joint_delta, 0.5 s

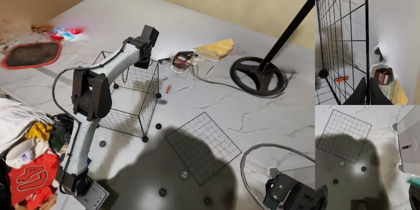R joints -13 77 98 -84 -6 -11, 274 -273 515, 46 1 -89, 1 -100 -1, 98. L joints 6 139 128 -44 -24 -100, 590 365 327, 47 46 -75, 75 24 62, 6. Camera 113 -39 897, 44 29 -85, 55 -84 0

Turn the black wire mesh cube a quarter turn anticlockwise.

L503528524500452464494
